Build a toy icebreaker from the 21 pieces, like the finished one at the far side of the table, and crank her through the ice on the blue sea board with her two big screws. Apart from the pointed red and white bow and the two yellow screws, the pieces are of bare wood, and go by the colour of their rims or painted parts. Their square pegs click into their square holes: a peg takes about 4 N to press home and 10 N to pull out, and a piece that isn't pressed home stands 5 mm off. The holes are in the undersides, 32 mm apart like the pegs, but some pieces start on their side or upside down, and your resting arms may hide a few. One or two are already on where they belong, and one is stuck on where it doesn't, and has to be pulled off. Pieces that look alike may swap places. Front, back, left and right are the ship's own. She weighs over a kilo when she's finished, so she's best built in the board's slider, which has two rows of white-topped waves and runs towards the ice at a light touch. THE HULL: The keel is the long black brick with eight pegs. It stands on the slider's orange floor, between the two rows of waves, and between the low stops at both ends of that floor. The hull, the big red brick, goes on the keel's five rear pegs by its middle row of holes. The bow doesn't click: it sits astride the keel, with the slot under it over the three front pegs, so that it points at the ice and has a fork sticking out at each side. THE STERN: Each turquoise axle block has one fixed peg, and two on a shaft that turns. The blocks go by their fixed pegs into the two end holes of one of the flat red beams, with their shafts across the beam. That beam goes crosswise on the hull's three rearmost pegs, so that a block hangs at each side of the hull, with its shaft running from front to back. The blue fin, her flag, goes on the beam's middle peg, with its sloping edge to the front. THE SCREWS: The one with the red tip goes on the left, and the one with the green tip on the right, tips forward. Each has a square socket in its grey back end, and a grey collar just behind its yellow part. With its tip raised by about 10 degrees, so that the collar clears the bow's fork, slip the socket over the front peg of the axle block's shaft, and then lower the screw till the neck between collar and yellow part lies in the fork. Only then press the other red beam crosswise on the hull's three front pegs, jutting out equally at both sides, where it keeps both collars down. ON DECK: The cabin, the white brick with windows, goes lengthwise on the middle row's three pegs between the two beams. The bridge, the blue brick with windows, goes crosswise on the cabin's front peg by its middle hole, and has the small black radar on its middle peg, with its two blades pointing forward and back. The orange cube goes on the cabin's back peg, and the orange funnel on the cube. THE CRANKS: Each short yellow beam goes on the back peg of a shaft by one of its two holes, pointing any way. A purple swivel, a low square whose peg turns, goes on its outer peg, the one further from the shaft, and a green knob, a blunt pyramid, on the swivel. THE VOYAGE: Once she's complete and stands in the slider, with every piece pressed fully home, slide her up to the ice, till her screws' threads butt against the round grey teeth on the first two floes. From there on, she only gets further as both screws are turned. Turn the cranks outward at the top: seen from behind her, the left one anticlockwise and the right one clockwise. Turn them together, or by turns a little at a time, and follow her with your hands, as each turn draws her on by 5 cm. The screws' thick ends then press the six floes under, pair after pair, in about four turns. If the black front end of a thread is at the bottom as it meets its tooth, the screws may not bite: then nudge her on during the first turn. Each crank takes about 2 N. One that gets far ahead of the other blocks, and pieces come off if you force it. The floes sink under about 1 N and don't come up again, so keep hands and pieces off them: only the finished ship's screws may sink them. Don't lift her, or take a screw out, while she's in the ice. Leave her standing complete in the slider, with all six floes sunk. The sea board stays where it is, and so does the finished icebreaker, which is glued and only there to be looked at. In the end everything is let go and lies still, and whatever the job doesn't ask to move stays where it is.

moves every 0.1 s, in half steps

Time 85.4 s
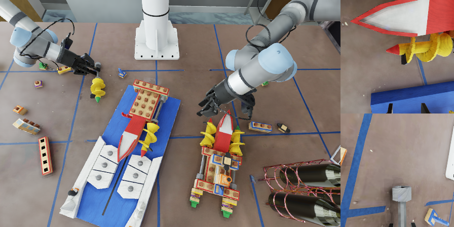C565 R412669387569572506569432524030 L539642319456590493477482404049

L629494484539378488500
L629496486537378490500
L629496486534376492500
L629498486534376494500
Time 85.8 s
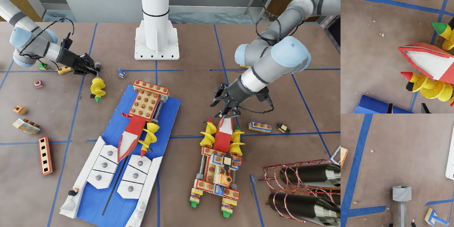C565 R412669387569572506569432524030 L554642318466593488527498404049

L629498486532376495500
L627500486530376497500
L627500486530376497500
L627502486526374499500
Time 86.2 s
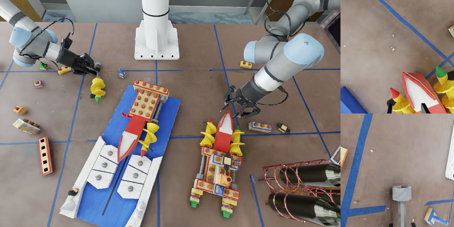C565 R412668387569572506569432524030 L569642316475596485572508431049

L627502488526374499500
L625504488522374499500
L625506488522374499500
L623508487518374501500
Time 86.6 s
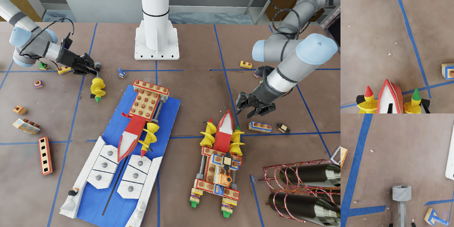C565 R412668387569572506569432524030 L583643315483597484597513478049

L623508487516372501500
L621510487514372501500
L619512487512372501500
L617516489510372500500
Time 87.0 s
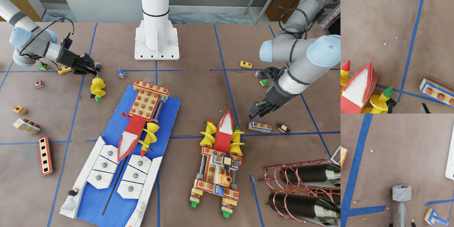C565 R412668387569572506569432524030 L597644313492598484594513531049

L615520489510372500500
L611524491512372501500
L607528491516374503500
L596534492522380503500
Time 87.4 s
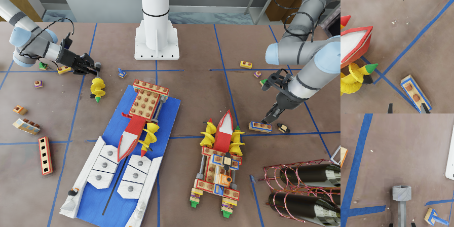C565 R412668387569572506569432524030 L611647312499599487565510575049

L584538494526388505500
L562544495524404505500
L546550496520420503500
L530554497514444503500
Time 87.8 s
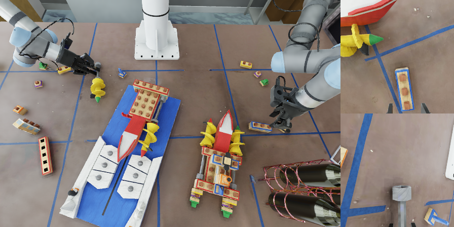C565 R412668387569572506569432524030 L619653312500600497529502596049

L518556497508464500500
L510542496504480500500
L504530498502490500500
L500518498
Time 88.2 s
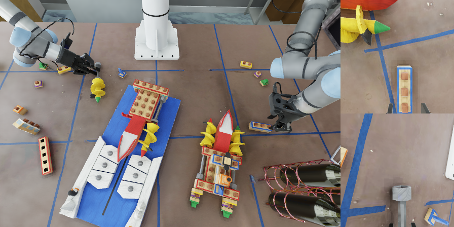C565 R412668387569572506569432524030 L621658312500600500517500599049

L500508498
hold
hold
hold
hold
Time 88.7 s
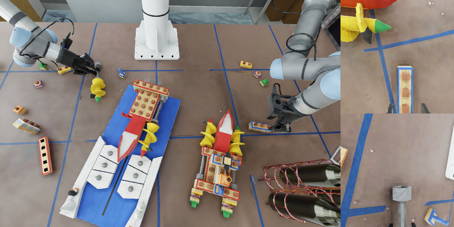C565 R412668387569572506569432524030 L621659311500600500517500599049

R500498500500500500470
R500498500500500500470
R500498500500500500470
hold
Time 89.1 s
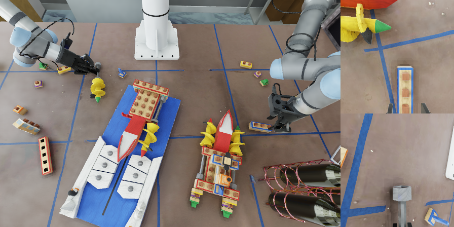C565 R412669387569572506569432524016 L621659311500600500517500599049

R500498500500500500481
R500500500500500500488
R500500500500500500488
R500500500500500500488
R500482500
R500464500
R504430492498502500490
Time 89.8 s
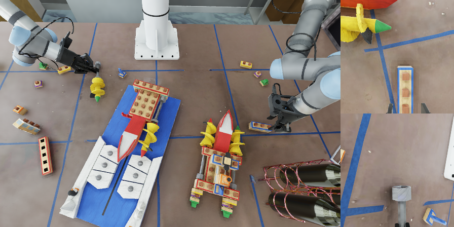C565 R412667387569572506569432524012 L621659311500600500517500599049

R509402484498506500490
R532382451498514500490
R556370420498522502490
R581378384498528502490
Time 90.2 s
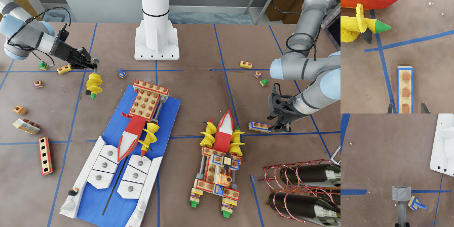C565 R415654382569572502570432521012 L621659311500600500517500599049

R601388356498532502490
R615406337496534500490
R626420325496534500490
R632436318496536498490
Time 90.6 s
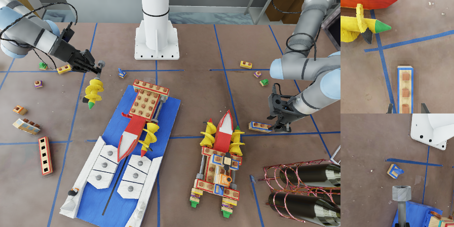C565 R428642364568573492573433512012 L621659311500600500517500599049

R636448314496536498490
R640460314496538498490
R641474312496538498490
R638490326496538498490
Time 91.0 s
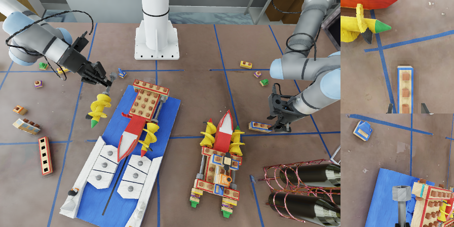C565 R445637342567572481573432502012 L621659311500600500517500599049

R633502338496538496490
R613526381496534496490
R594546422496528496490
R566554463498520498490
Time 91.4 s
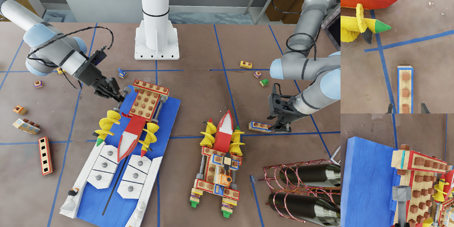C565 R459639327564570470572431493012 L621659311500600500517500599049

R546556496498512498490
R528542505498506498490
R516528507
R510516504
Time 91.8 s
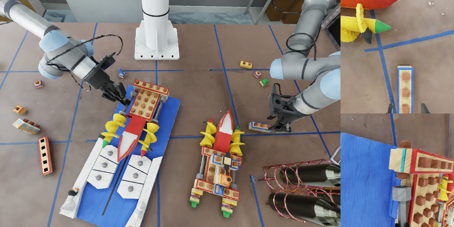C565 R462645326564570467571430491012 L621659311500600500517500599049

R506508502
R504504502
R502502500
hold
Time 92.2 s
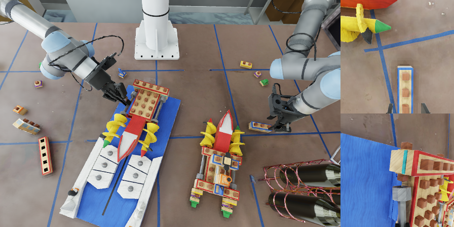C565 R463646327564569467571430491012 L621659311500600500517500599049

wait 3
R500500502
R500500506
R500500508
R502500510
R501500512
R502500510
R502500510
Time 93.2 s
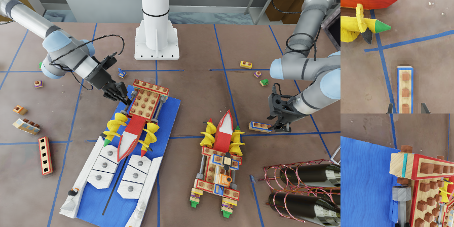C565 R463646328564569467571430491012 L621659311500600500517500599049

R502500510
R502498510
R502498510
R502498510
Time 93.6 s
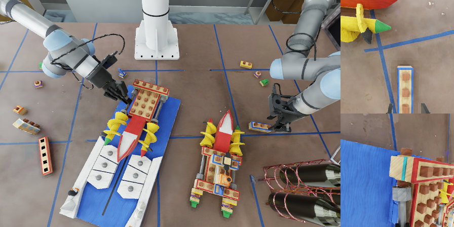C565 R464646329564569467571430491012 L621659311500600500517500599049

R502500510
R502500508
R502500506
R500500504
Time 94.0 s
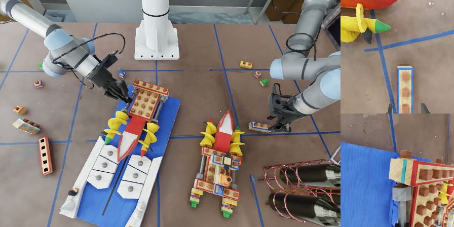C565 R464646330564569467571430491012 L621659311500600500517500599049

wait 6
R502500502502500500490
R502500504504498500490
R504500506
R504500508
R502500504508498498490
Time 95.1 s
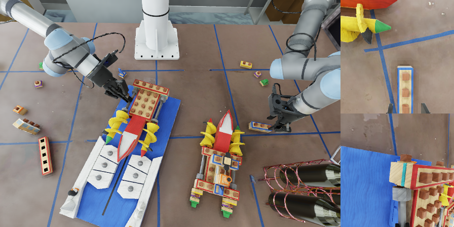C565 R464646331564570468571430490012 L621659311500600500517500599049

R502502504510500496490
R502504502514500495490
R502508500516500495490
R502510500518500493490
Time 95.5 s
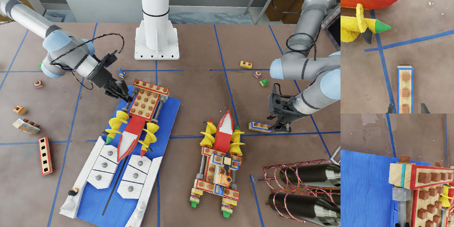C565 R464647331565571472570430486012 L621659311500600500517500599049

R502510498520500493490
R502510498518500493490
R500510498518498493490
R500506498514498495490
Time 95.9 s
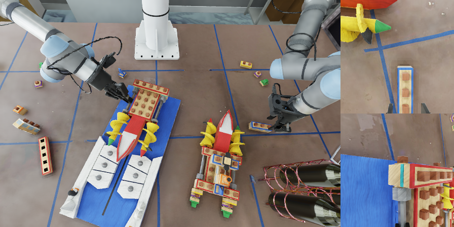C565 R464648332567571478568429481012 L621659311500600500517500599049

R500504498508500496490
hold
hold
hold
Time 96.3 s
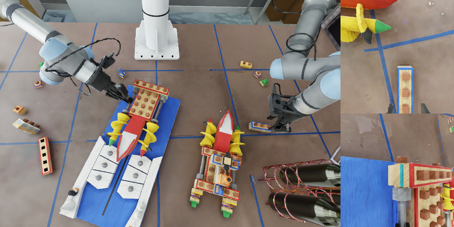C565 R464648332568571480567429479012 L621659311500600500517500599049

hold
hold
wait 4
R500500500500500500537 L484492503500502502536
R500500500500500500537 L468486507500504504536
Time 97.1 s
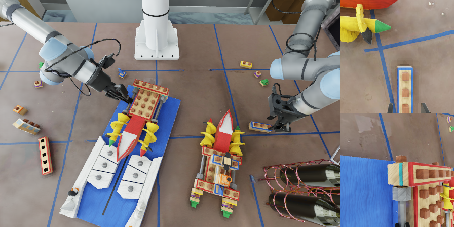C565 R464648331568570480567429479012 L620659311500600500517500599049

R488486503500498500537 L433470515499508512536
R474474507500498502537 L405458522499512516536
R462466506485484511529 L367442530499518528524
R452464502473470521514 L340428535498524538509
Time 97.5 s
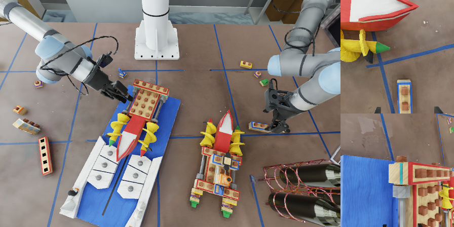C565 R462646331567571480569430482049 L610654313494600500521501598085

R438466489454452534500 L316418540496530550500
R427470477442438545500 L302410543495534558500
R416474462434426553500 L292404547491540566500
R408478452431418557500 L286400548487542571500
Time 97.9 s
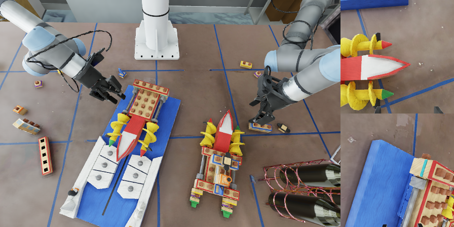C565 R454642329560577478580442514049 L587644318471596500533510594085

R402480444433410559500 L288398549483544575500
R399484439437406559500 L292400549480544579500
R395486435443400560500 L298402549476542579500
R393490433449394558500 L302404549472542581500
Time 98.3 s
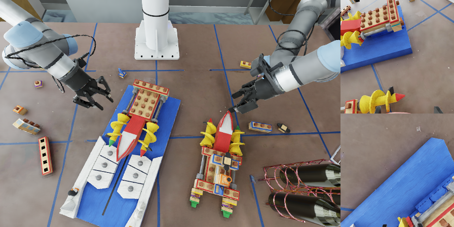C565 R442640321548585476577472557049 L562632323442581500542530586085

R391492429457390556500 L300402551468538581500
R393494427462388554500 L297402553466536583500
R395494425468386551500 L295400553464532582500
R393498425472384549500 L293398553462528582500
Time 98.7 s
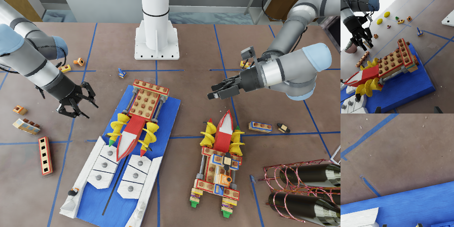C565 R429640313537591481545500589049 L537620328418558501540556573085

R395500425476384547500 L292396551463524576500
R395502425480382543500 L292396551463520572500
R397504427484382541500 L304400547467514565500
R399506427488382538500 L316406544471510557500
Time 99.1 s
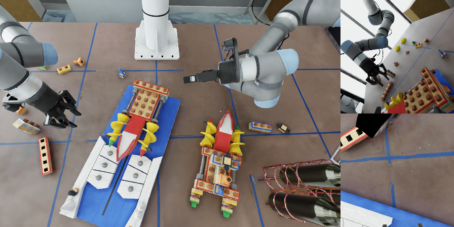C565 R417640304526596488496513599049 L513608334405531502526576560085

R401506429492382534500 L338418539476508545500
R403508430497382530500 L358430534480506535500
R405510432501382526500 L387444527487504525500
R407512432505382524500 L411456522491502518500
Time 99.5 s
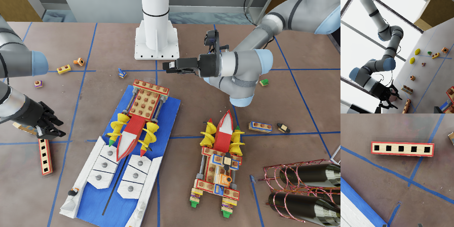C565 R405641295517599497448512584049 L496600338401515502514584552085

R409514434507382520500 L439470515493502512500
R411514436511382519500 L462482510496500506500
R413518438513382515500 L478490507
R413520438517380513500 L488494503
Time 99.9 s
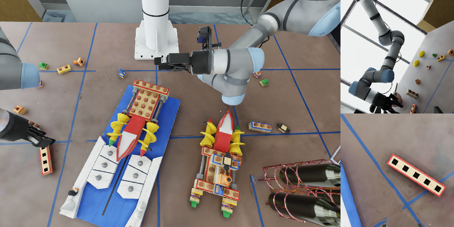C565 R395643288509600505416504554049 L490597339401512502512585551085

R417524442520380509500 L494496504
R418528444524378507500 L496496504
R426534451524382503500 L496496502
R432538457526386501500
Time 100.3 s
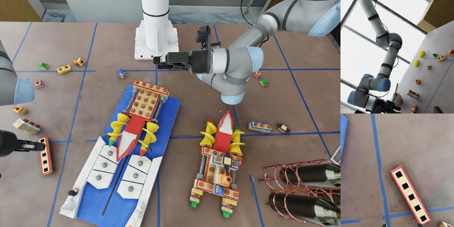C565 R385646281499599515400498507049 L490597339401512502511586550085

R447546472524402499500
R459552482520416499500
R472558495514442499500
R482560503510464498500
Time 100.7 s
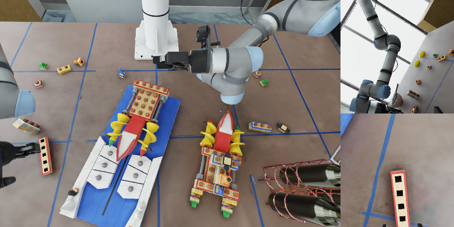C565 R378651277491597522405499467049 L489596339401512502511586550085

R492550508506480498500
R498534508504490500500
R500520506
R502512504
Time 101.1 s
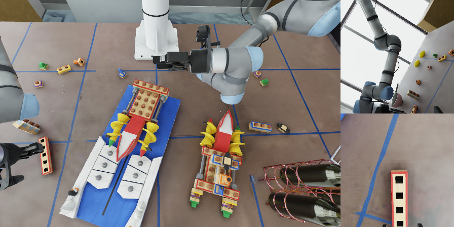C565 R376657278490596524409500460049 L489596339401512502511586550085

R504508504
R504506502
R504504502
hold
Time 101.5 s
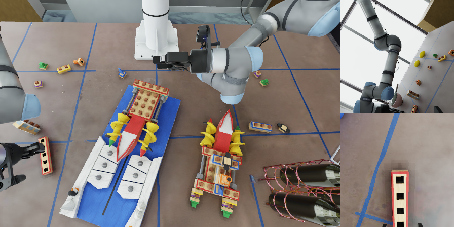C565 R377657278489596524409500459049 L489597339401512502511586550085

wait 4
R502512496
R502526492
R502548494
R502566496
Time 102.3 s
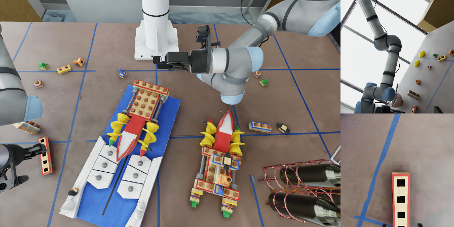C565 R377659278489596524409500459049 L489597339401512502511586550085

R500572500
R498572506
R498560508
R496550508
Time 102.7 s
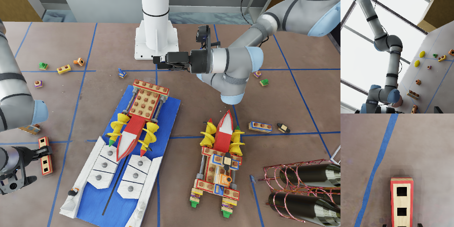C565 R377669278489596524409500459049 L489597339401512502511586550085

R498534506
R498522504
R498512502
R498506502
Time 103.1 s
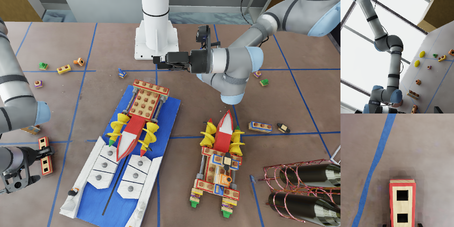C565 R377672279489596524409500459049 L489597339401512502511586550085

hold
hold
hold
hold
R500498500500500500460 L486502501
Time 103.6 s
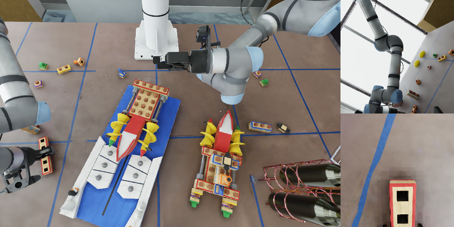C565 R377672279489596524409500459049 L489597339401512502511586550085

R500498500500500500460 L470502501
R500498500500500500460 L448506502
L428510505
R500498500500500500462 L426510505
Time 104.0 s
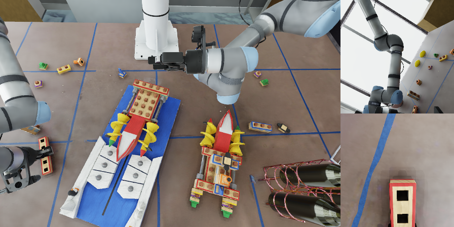C565 R377672279489596524409500459032 L485597339401512502511586550085

R500500500500500500468 L432510505
R500480498500500500468 L450506504
R500462498500500500468 L466504502
R500426500500498494490 L480502503
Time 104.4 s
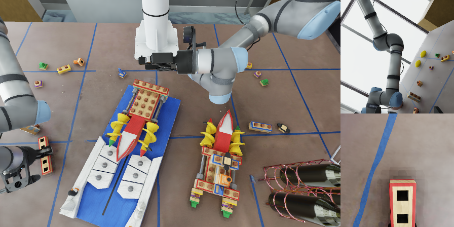C565 R377670279489596525409500459032 L478598339401512502511586550085

R502394500500498490490 L488502503
R517356513499492474490 L494502504
R531326521500490462490 L496502504
R560314545499484442490 L496500502
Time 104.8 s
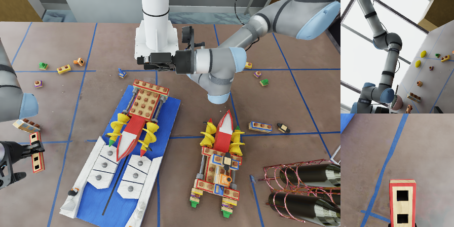C565 R379655280497597524410508457032 L477598339401512502511586550085

R585310562495478428490
R612326581492474416490
R630342594488472407490
R628372594486474413490
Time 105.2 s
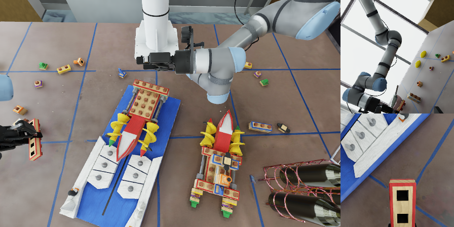C565 R391634288527594523422535448032 L477598340401512502511586550085

R620396591486476421490
R604420585485480433490
R591438576487482443490
R581454572488486449490
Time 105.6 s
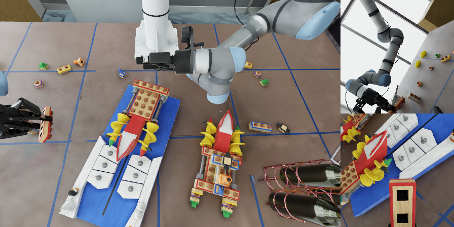C565 R405623297552583520440552439032 L477598340401512502511586550085

R575464567490488454490
R573468565488488455490
R577470566488488455490
R591466574484488449490
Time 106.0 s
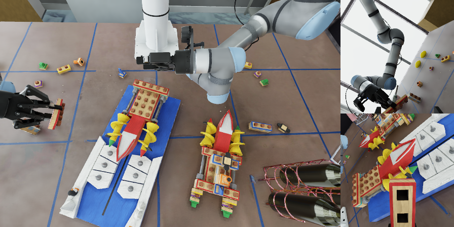C565 R415619305566573518454558433032 L477598340401512502511586550085

R604464583481488443490
R630456600477486433490
R651448617473486423490
R666440628472488419490
